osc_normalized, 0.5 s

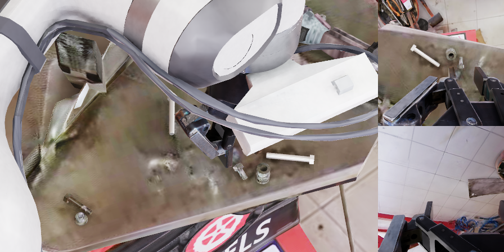R 351 -437 -99, 49 1 -87, 0 100 1, 88. L 492 287 42, 0 0 -100, -88 48 0, 31. Camera 13 55 810, 50 31 -81, 53 -85 1

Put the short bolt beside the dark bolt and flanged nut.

[0.000, 0.000, 0.000, 0.000, 0.000, 0.000, -0.99, 0.001, -0.001, -0.090, 0.003, -0.004, 0.035, 0.30]
